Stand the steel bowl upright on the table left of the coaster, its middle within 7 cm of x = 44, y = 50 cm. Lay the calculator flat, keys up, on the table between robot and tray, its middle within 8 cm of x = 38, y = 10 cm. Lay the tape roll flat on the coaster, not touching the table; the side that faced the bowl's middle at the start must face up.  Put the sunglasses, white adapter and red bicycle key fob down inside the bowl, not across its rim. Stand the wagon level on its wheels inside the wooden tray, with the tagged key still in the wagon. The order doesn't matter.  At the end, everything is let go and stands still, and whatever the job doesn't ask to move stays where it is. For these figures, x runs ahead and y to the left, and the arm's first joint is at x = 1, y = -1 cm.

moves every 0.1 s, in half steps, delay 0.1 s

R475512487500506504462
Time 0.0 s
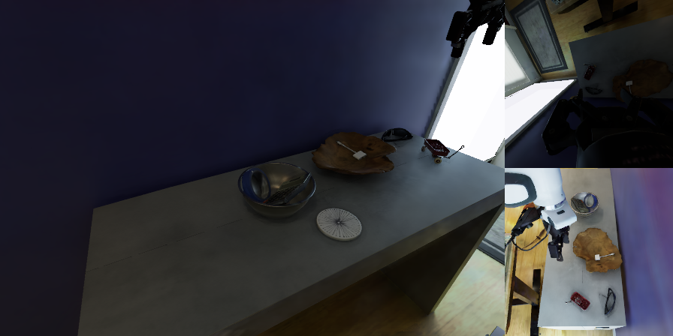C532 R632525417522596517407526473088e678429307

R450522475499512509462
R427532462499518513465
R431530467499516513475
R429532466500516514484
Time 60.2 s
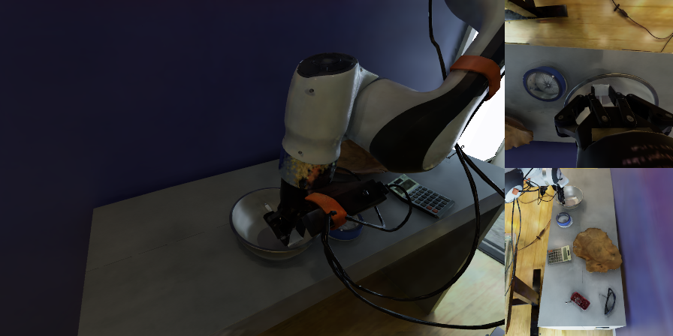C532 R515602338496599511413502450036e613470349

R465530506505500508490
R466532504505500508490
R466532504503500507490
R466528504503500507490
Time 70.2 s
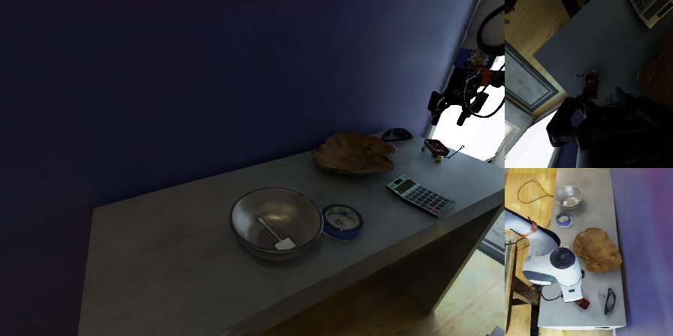C532 R649580433500600502401500514070e674435349

R513526542
R512522541
R510518540497498501500
R508516539
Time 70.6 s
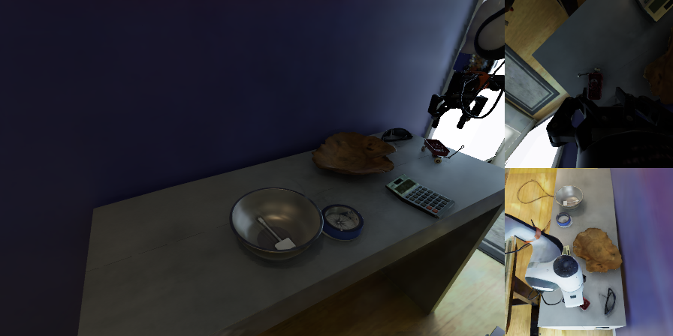C532 R652583434500600501401500516070e675437353

R508516539497498501500
R509516537
R506514535
R503512533
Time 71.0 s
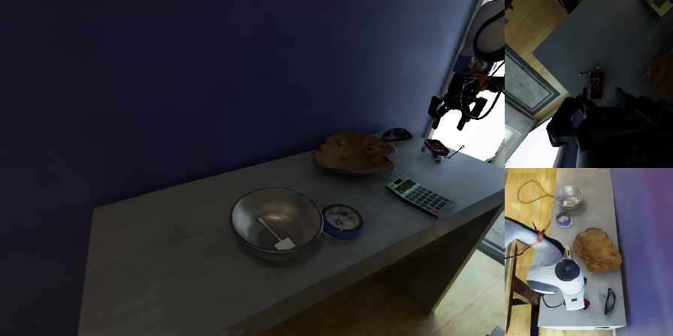C532 R653585436500600500401500516070e676438355

R499508531
R499506528
R499504528
R499504528
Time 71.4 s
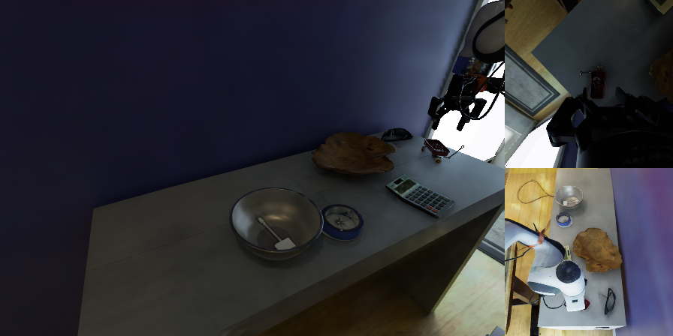C532 R653585437500600500401500516070e676439356

R499506523
R500506514
R498504506
hold
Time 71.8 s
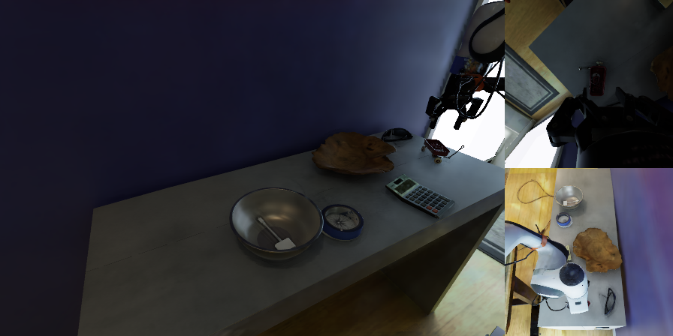C532 R654586440499600500401499515070e677440358

R498498496
R498496496
R498496496
R499496497
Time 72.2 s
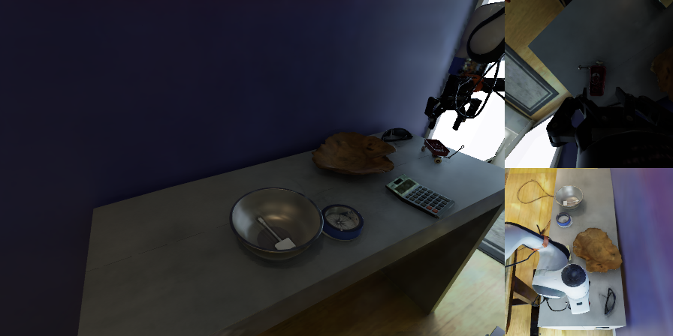C532 R653587440499600499401499515070e677440359

R500496496
R502496497
R502496497
R502496497
R502496497
R502496497
R500496496
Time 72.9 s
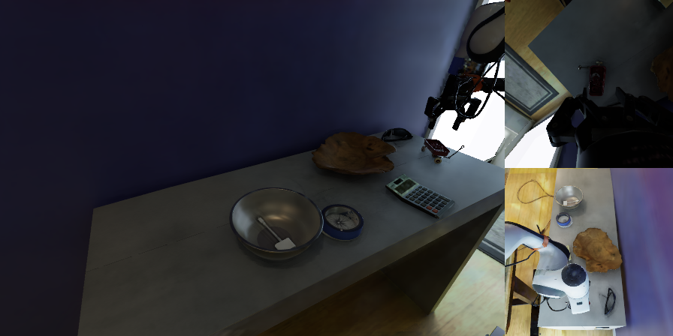C532 R653586440499600499401500514070e677440359

R500498496
R500500496
R500500496
hold
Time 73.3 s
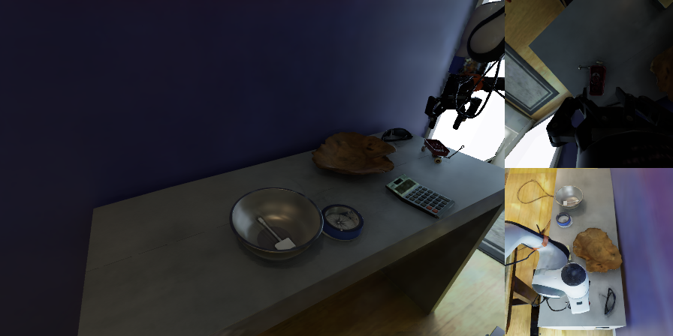C532 R653586440500600499401500514070e676440359

hold
hold
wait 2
R500530500502506501500
R502554501502510501500
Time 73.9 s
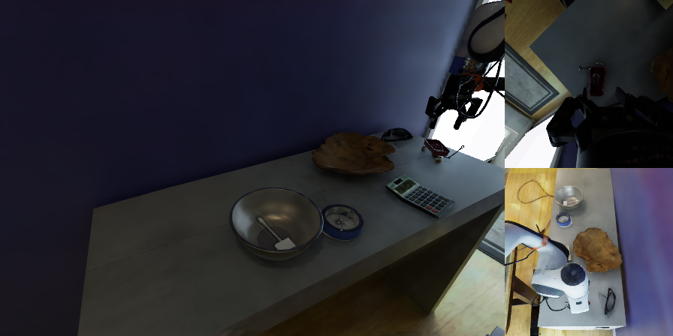C532 R654586439500600499401500515070e676440359

R502572501502510501500
R498580506502510501500
R495568511502506501500
R493558515
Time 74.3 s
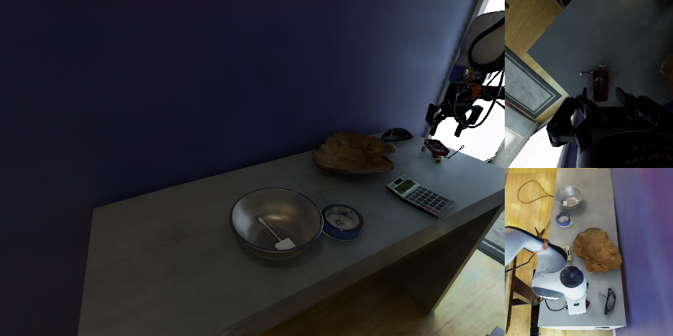C532 R655594437501600498402501520070e676442362

R491550518
R490544522
R490540522
R492538523
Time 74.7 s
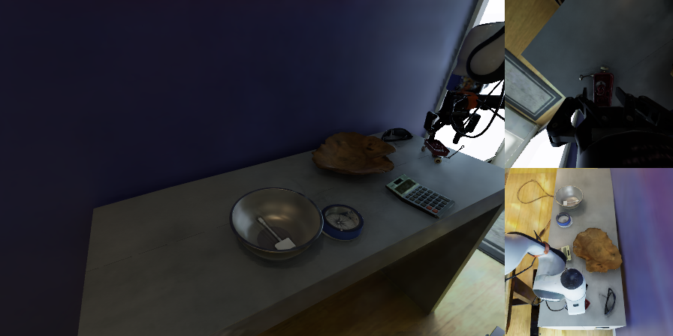C532 R655599437501600498402502521070e676445366

R492538523
R492536523
R490534522
R490534522
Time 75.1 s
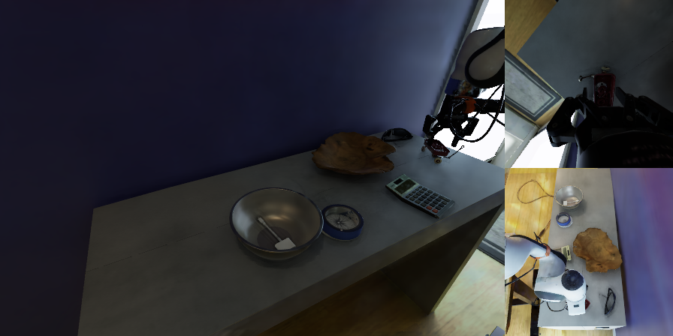C532 R655601437501600498402502521070e676446368

R491528521503500502489
R491524521503500502489
R491520521503500502492
R491518521
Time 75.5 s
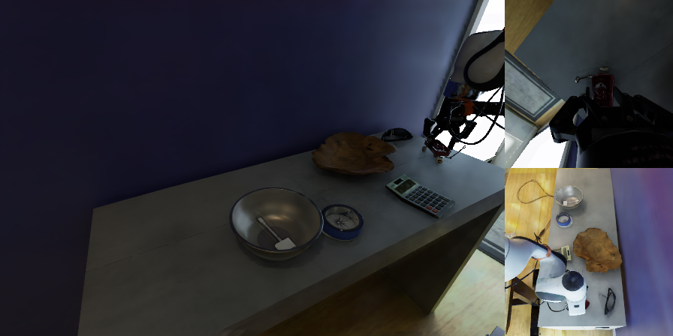C532 R655603437501600498402502521058e676448369

R491518521
R492518516
R495514511
R497508505
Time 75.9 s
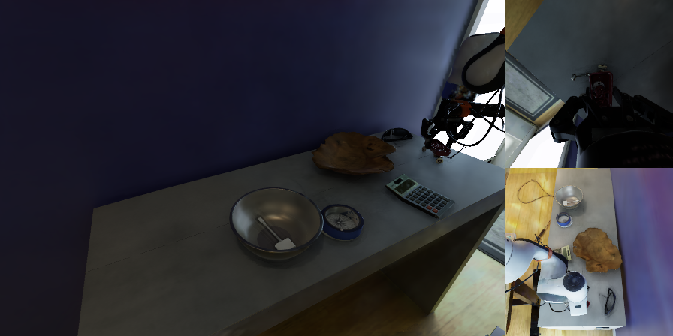C532 R654605439500600499402500521058e676449371

hold
hold
R501494498502500501460
R501494498500500500460
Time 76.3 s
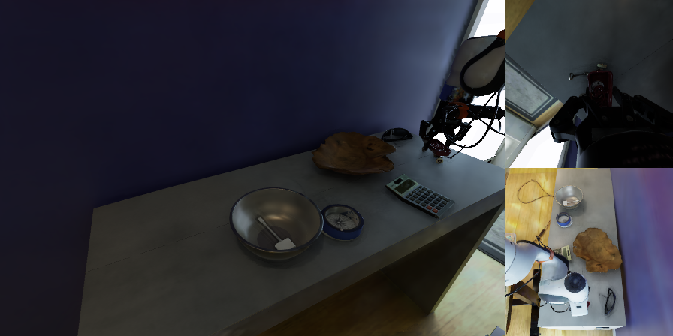C532 R654605440500600500402500521056e676450372

R502494497500500500460
R502496497500500500460
R502496497500500500460
R502496497500500500460
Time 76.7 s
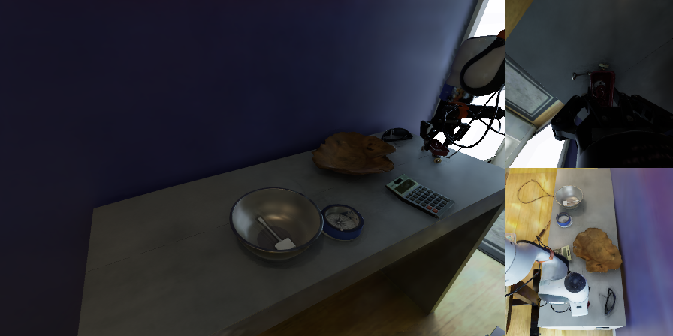C532 R654605440500600500402500521050e676450372

R502496497
R502496497
R502496497
R502496497
R502496497
R502496497
R502496497
R502496497
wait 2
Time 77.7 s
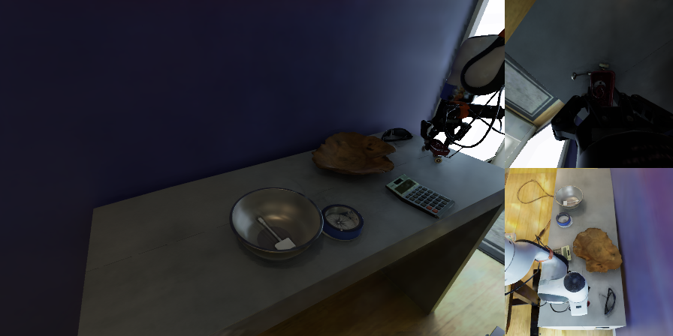C532 R654605439500600500402500521050e676449371

hold
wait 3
R504454491
R510406478
R496368466499502502490
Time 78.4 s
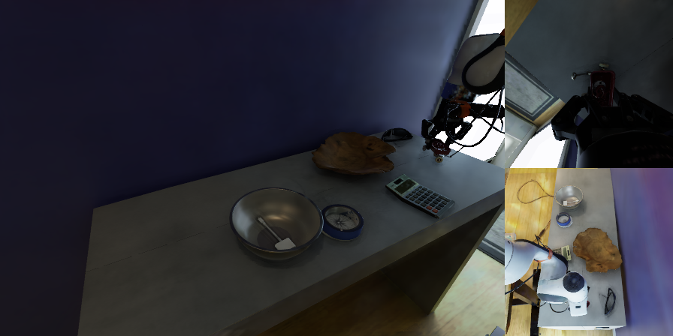C532 R654602439499600501402499522050e676446367

R482344455498504499490
R451378454498506499490
R426420457497508498490
R410462463496510500490
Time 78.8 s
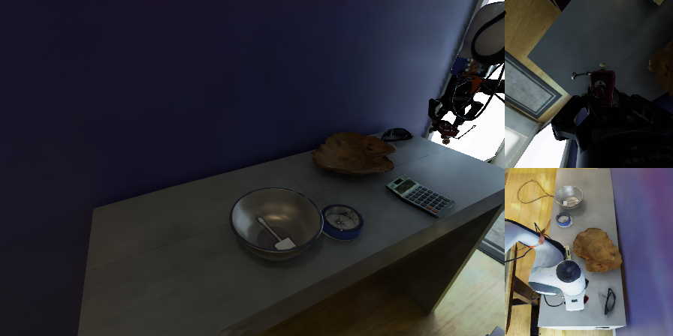C532 R650583436500600502403499524050e675438355

R422490473496512500490
R419502481494512501490
R415506488494514501490
R404506490497516501490
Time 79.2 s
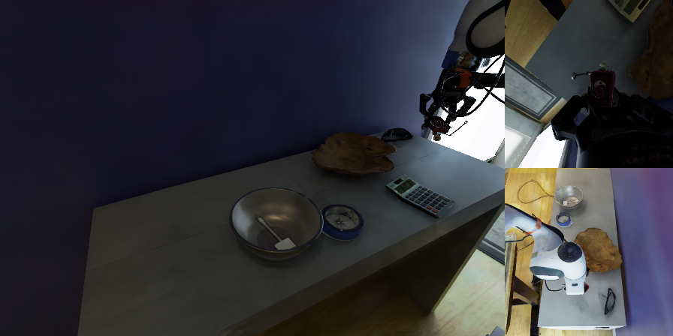C532 R639581432500600502404499529050e672436351

R414506497497512501490
R409508501496512500490
R407510504496512500490
R397510505496514500490
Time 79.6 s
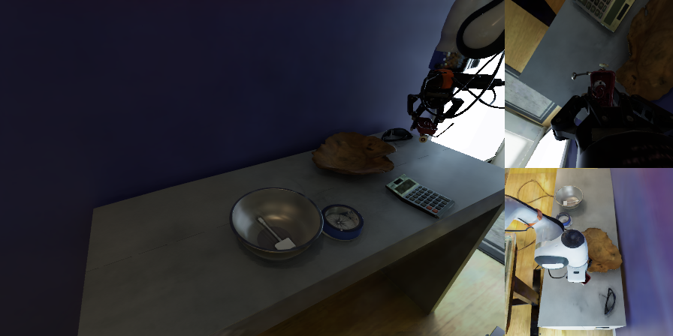C532 R627581429499600502406499535050e669437352

R412512507496512500490
R409512505496512500490
R406512506496512500490
R397512505497514498490
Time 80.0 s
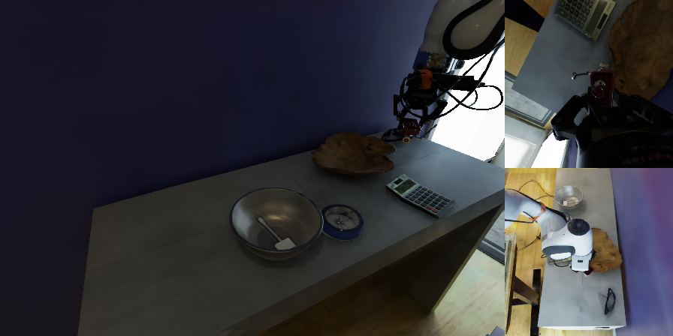C532 R615581428499600502408498540050e665438354

R411512505495512497490
R407514504495512497490
R404514505497512498490
R397514505497514498490
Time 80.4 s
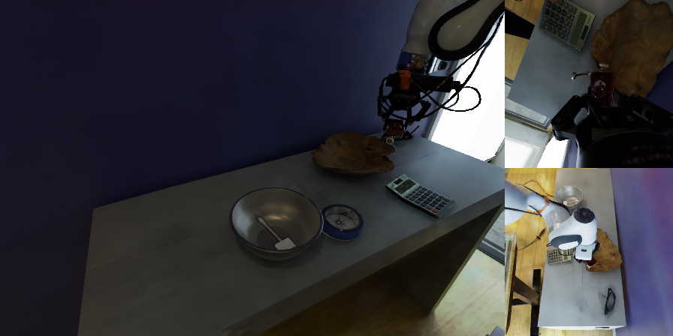C532 R602581427499600502411498545050e661441357

R411514505497512498490
R409522505495512497490
R407530507497512498490
R400536507497514498490
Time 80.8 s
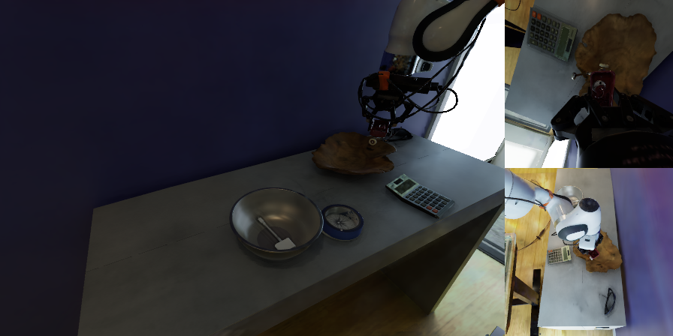C532 R590581426498600501414498550050e657444360

R419536507497512498490
R440556509496508495490
R461570513496506495490
R471578515499506494490
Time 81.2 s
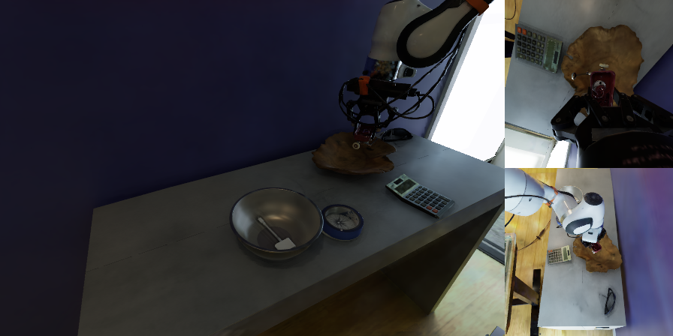C532 R581586424498600501416498554050e652448364

R474576514498504496490e455552537
R471566515
R470554514
R472544513
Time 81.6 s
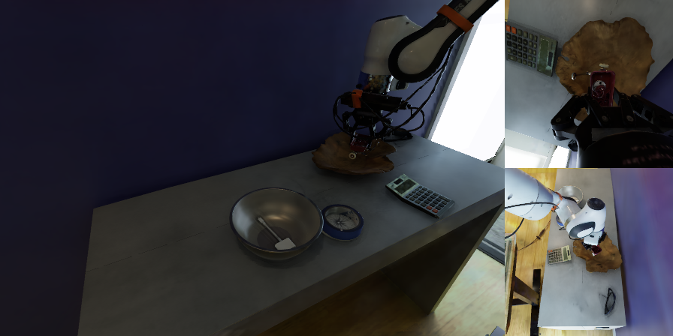C532 R580593425500600499416500554050e649452367

R477538514
R480536513
R482538512
R481538511
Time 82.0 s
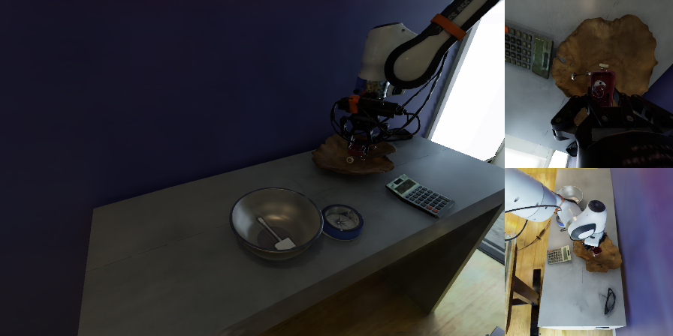C532 R579597425500600499416500555050e648455369

R481538511
R481532511
R482526512
R482522512503502499516
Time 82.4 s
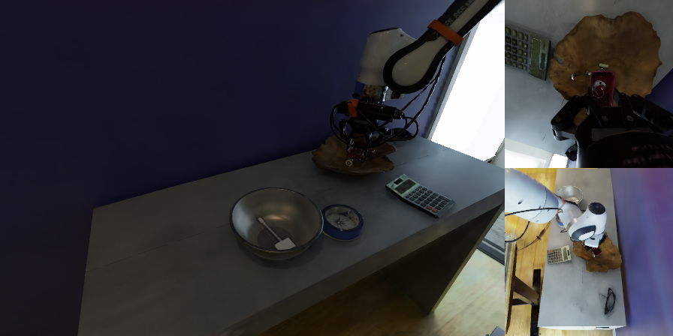C532 R579599425499600498416500555050e647456370

R484518514503502499516
R485516509503502499516
R490514505503500499510
R496510502
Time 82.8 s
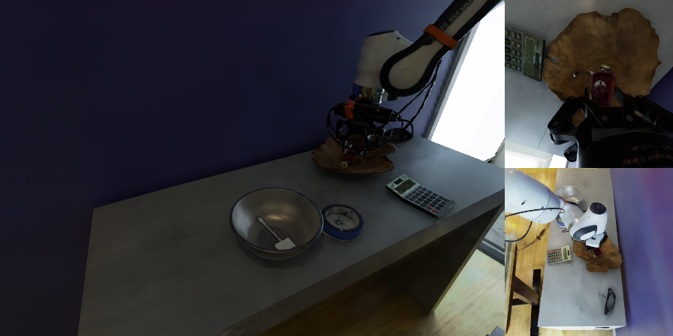C532 R577601426500600500417500555066e645458371

R500506500
hold
R504498500
R503496499
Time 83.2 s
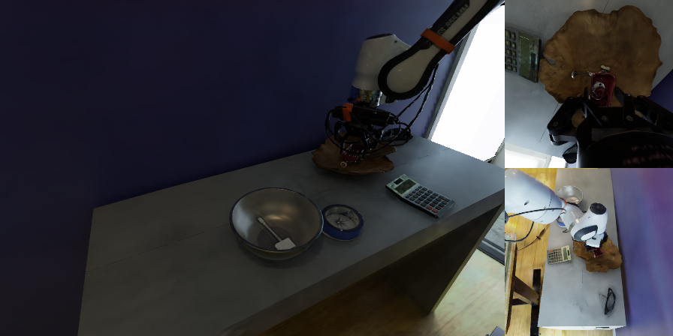C532 R577602426500600500417500555066e644459371

R501496498
R501496498
R501496498
R501496498
R501496498
R501496498
R501496498
R502496497
R502496497
R502496497
R502498497
R502498497
R503500495
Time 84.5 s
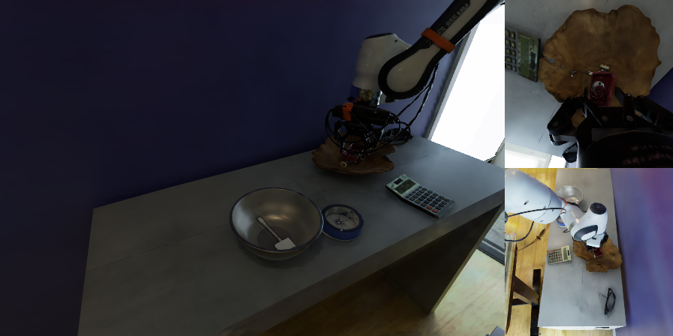C532 R576602427500600501417499555066e644458371

R503500495
R503500495
R502500497
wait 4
R500456500
R502412501499496502500
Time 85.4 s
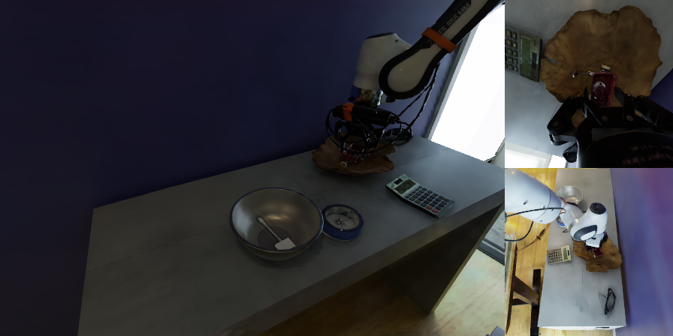C532 R577601426500600501417499555066e645457370

R507412504499480502460
R516426505496466502460
R519460503494456501463
R521490501493452503472
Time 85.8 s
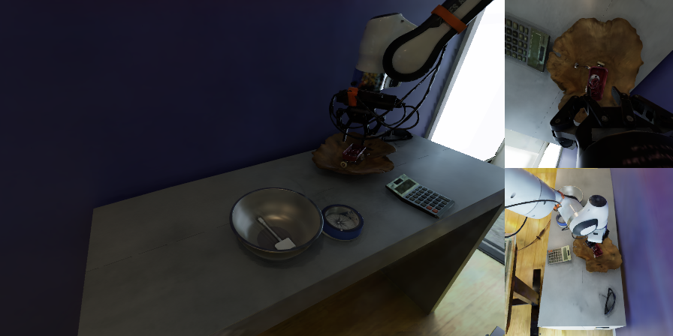C532 R577589429498600503410497544044e649453368

R518506502492448505482
R514512504492448505491
R509510508494446506500
R505512510494446506500
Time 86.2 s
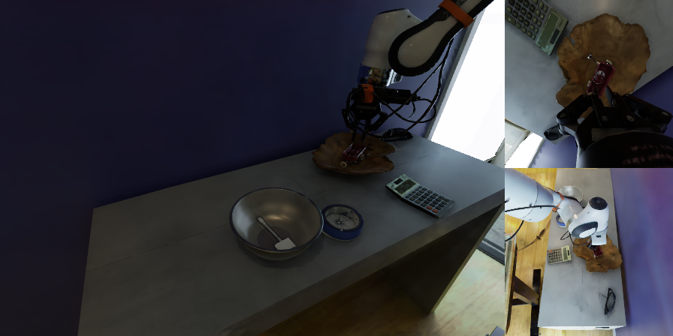C532 R580589430497600501402497520025e653452368

R503514514494446506500
R505516515494446506500
R504516517494446506500
R504516519494446506500
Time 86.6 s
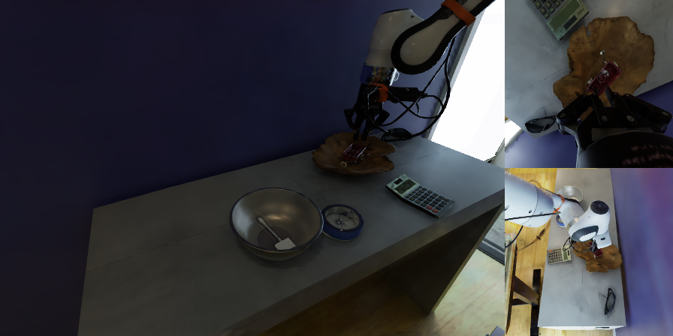C532 R582589431494600498400494493025e656452370

R503516521496446507500
R502514523494446506500
R501514524494446506500
R500514526494446506500
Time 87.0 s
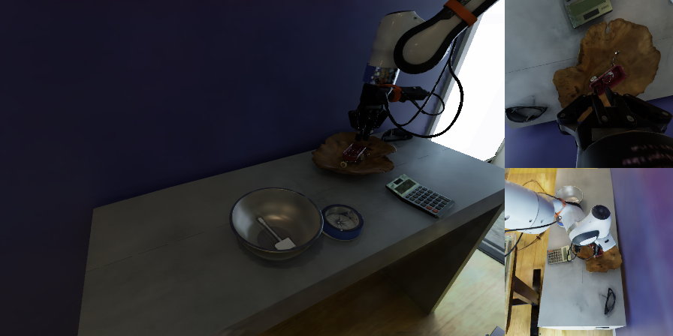C532 R584590432493600496406492467025e660454373

R499514528496446507500
R499514528496444507500
R499514528494444506500
R499514528494446506500
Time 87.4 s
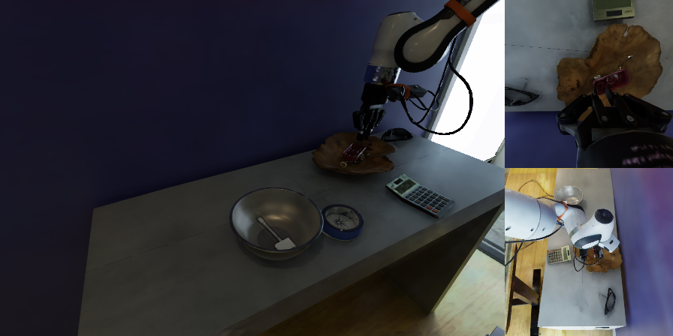C532 R585591434492600494419490443025e663456376

R499514528493446507500
R499514528495446508500
R495512523494462506500e509532527
R493512519495478504500e502526523
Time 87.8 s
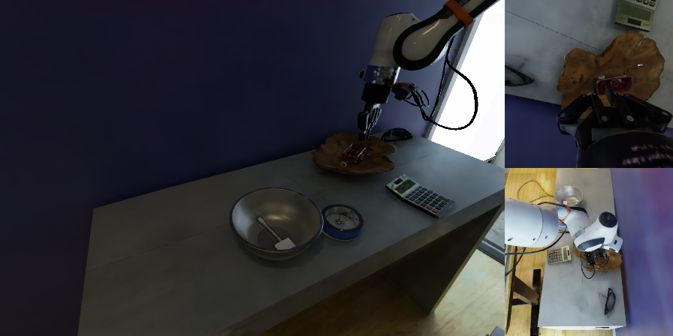C532 R587591437492599491435488425025e665458378

R490510515496488502500
R488508511496492502500
R491508511496496502500
R491508511
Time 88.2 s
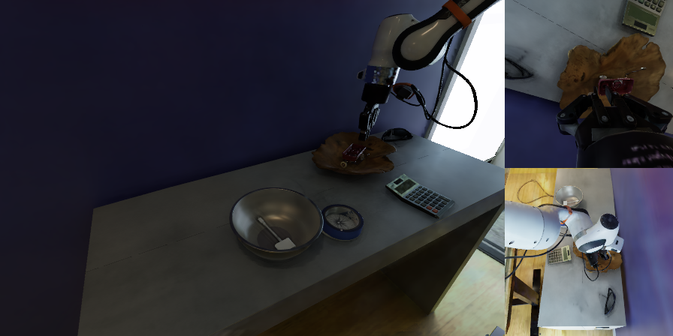C532 R586591437492599490439487422025e666459379

R491508511
R491506506
R493504503
R496502500
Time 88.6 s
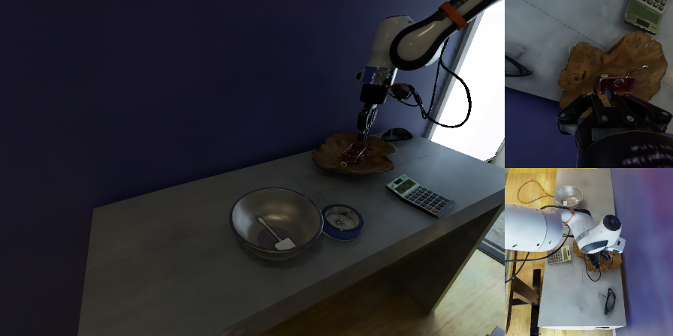C532 R586593439491599489440486422025e666461381

hold
R499496497
R499496497
R501496498
R501496498
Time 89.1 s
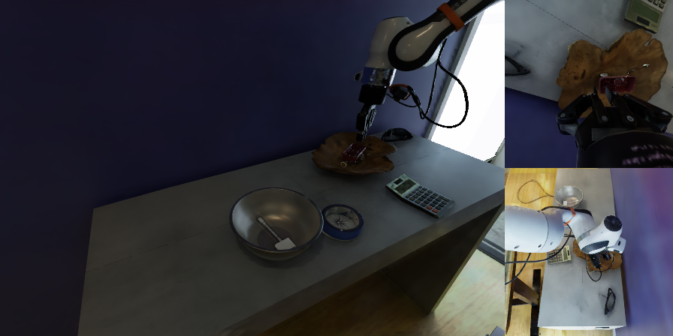C532 R585593439491599489440485422025e666461381

R503496499
R503496499
R504496500
R504498500
R504498500
R504498500
R504498500
R503498499
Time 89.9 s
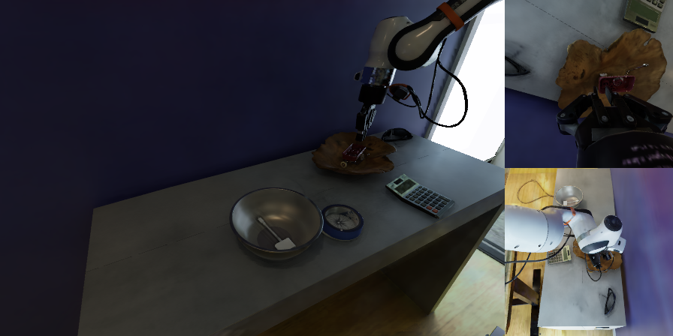C532 R585593439491599489439485422025e666461381

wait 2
R504502498
R504502498
R504516498
R504528498
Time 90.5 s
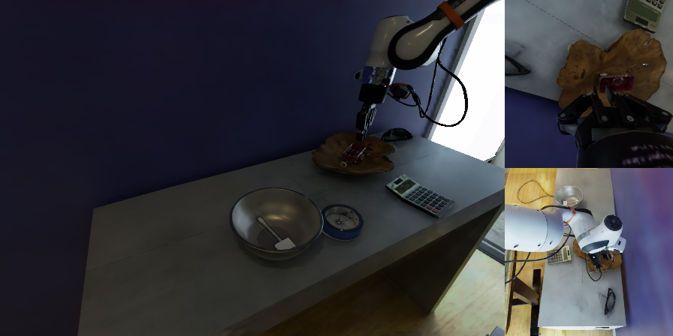C532 R585592439491599489439486422025e665461381

R501532498
R497534501
R492534502
R490534505
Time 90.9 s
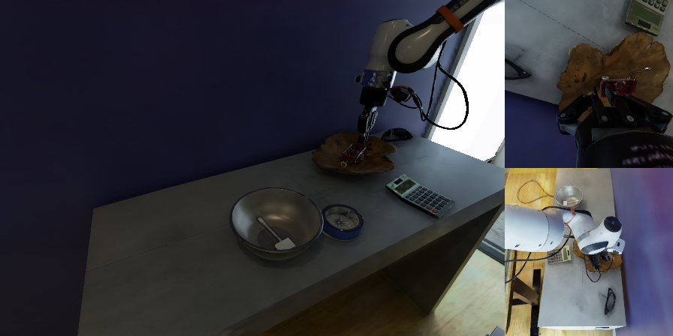C532 R587595438493599488439486422025e665462381

R488528507
R487522509
R486518510502500504483
R485516512504500505483
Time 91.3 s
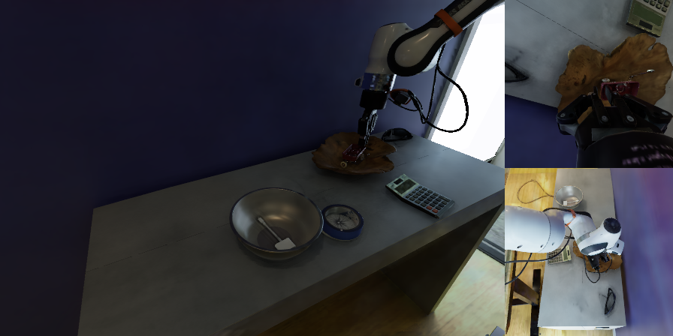C532 R587597437493599487439486422024e664462382

R485516512504500505486
R485516512
R489516510
R492514509
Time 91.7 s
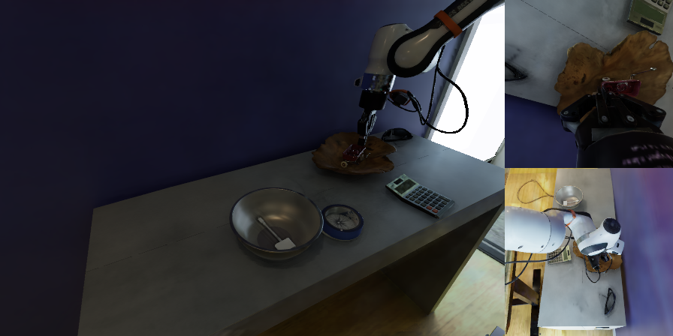C532 R586597438492599488439486422008e664463382

R496510507
R497506505
R498500503
hold
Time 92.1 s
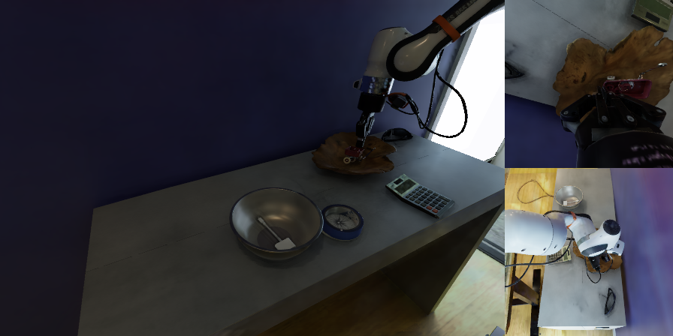C532 R585599438491599489440486421008e664464383

R500496500
R501500498
R500504496
R500508496
